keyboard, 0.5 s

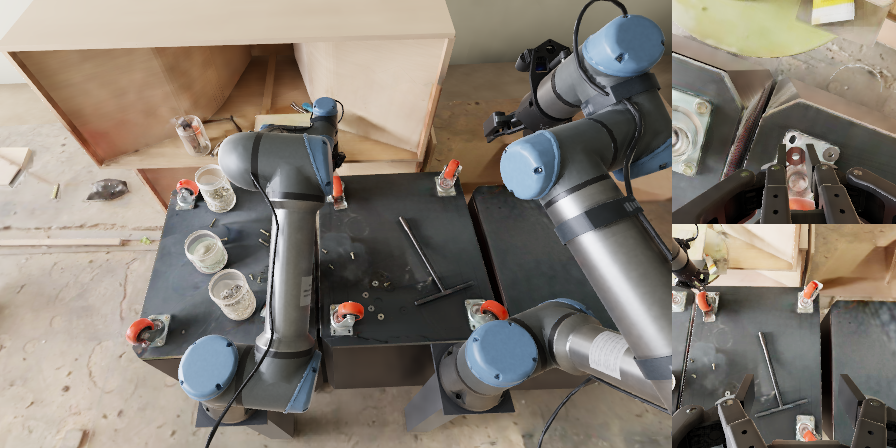R 337 532 572, -4 89 46, 100 1 7, 70. L -50 1036 923, -1 100 0, 91 0 40, 18. Camera 1089, -2 83 56, 100 2 0

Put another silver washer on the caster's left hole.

R> x48 L> a1 f19 x18
